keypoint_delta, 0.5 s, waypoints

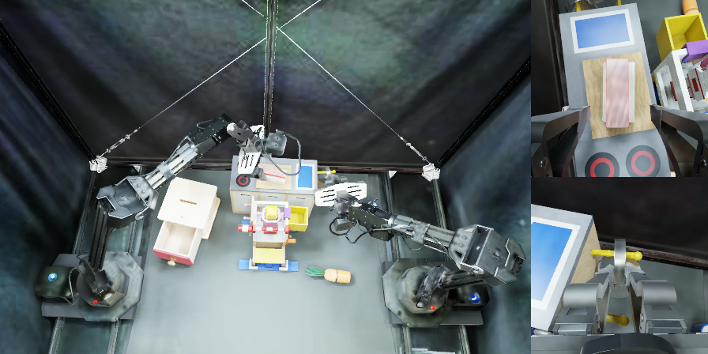R 221 1066 520, -13 67 73, 98 0 18, 11. L 24 995 517, 48 87 -11, -22 0 -98, 59. Camera 1245, 2 90 44, 100 -2 0

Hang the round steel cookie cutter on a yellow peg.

R497502498477500494513501503 L500500500499500496501500504
